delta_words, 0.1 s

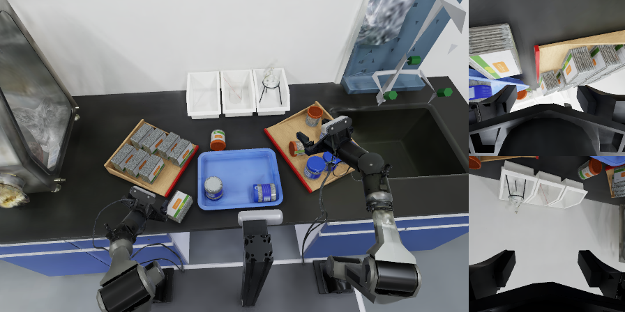R 236 684 548, -47 32 82, -87 1 -50, 83. L -298 916 427, 14 56 82, -91 -25 33, 84. Camera 1032, -1 83 55, 100 1 0

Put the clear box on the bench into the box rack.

R right 0 tipaway 0 open 1 L right 25 down 19 near 14 tipnear 4 cw 3 tipright 6 open 1
